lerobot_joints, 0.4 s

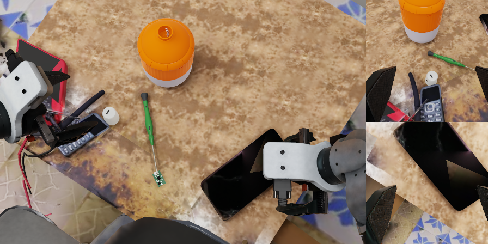R joints -60 -32 53 19 -5 8 82, 257 -35 71, -25 35 -90, 84 54 -3, 82. L joints 24 21 52 -34 -10 39 -72, 168 270 132, 76 -35 -55, -38 -92 5, 82. Camera 83 22 754, 23 16 -96, 58 -81 0
{"right_j1.pos": -60.3, "right_j2.pos": -31.9, "right_j3.pos": 52.9, "right_j4.pos": 19.0, "right_j5.pos": -4.6, "right_j6.pos": 7.6, "right_j7.pos": 81.5, "right_grip.pos": 100, "left_j1.pos": 24.4, "left_j2.pos": 21.3, "left_j3.pos": 51.9, "left_j4.pos": -34.0, "left_j5.pos": -9.9, "left_j6.pos": 39.0, "left_j7.pos": -71.8, "left_grip.pos": 100}

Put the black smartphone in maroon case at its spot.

{"right_j1.pos": -73.3, "right_j2.pos": -21.6, "right_j3.pos": 68.5, "right_j4.pos": 33.2, "right_j5.pos": -8.0, "right_j6.pos": -12.9, "right_j7.pos": 80.4, "right_grip.pos": 100, "left_j1.pos": 24.4, "left_j2.pos": 21.3, "left_j3.pos": 51.9, "left_j4.pos": -34.0, "left_j5.pos": -9.9, "left_j6.pos": 39.0, "left_j7.pos": -71.8, "left_grip.pos": 100}
